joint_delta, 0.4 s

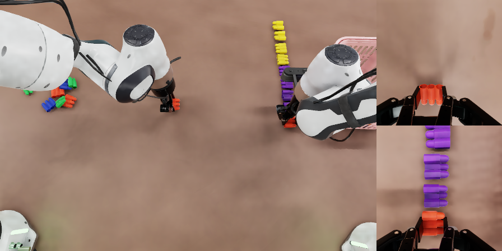R joints 22 13 4 -149 0 160 26, 383 -325 18, -2 0 -100, 3 -100 0, 36. L joints -43 31 -4 -117 -6 155 -132, 429 70 29, 2 -14 -99, 100 2 2, 40. Camera -2 0 892, 38 1 -93, 3 -100 0

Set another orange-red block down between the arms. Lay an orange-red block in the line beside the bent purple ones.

R504493490479488526506464 L507526489522479503511460
